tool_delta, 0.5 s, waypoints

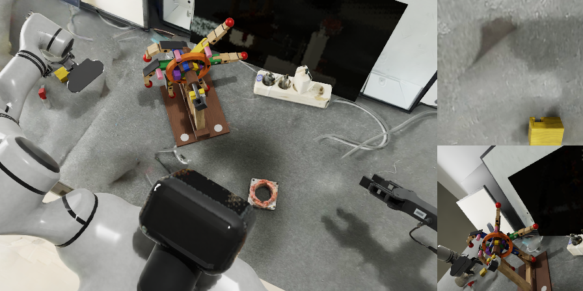R 291 724 220, -65 38 66, 68 67 29, 43. L -443 948 624, -33 86 38, -74 1 -67, 60. Camera 1013, 0 93 38, 100 0 0

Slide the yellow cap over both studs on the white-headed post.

R500500500500500500501 L515500525500500500501
